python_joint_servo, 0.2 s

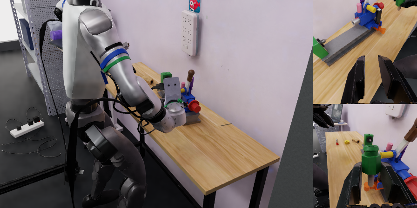R joints -25 -39 61 46 54 -57 54, 239 -59 138, 25 96 -9, 97 -24 10, 26. L joints 24 72 -33 -20 -34 -23 -3, 158 148 153, 66 -58 -47, -67 -74 -3, 20. Camera -87 -875 585, 28 83 -48, 95 -32 0
right.servo_j([-0.437, -0.684, 1.065, 0.803, 0.944, -0.988, 0.937])
right.gripper.move(0.026)
left.servo_j([0.424, 1.265, -0.582, -0.355, -0.602, -0.393, -0.057])
left.gripper.move(0.020)

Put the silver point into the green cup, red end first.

right.gripper.move(0.000)
left.servo_j([0.573, 1.104, -0.571, -0.031, -0.618, -0.681, -0.046])
left.gripper.move(0.019)
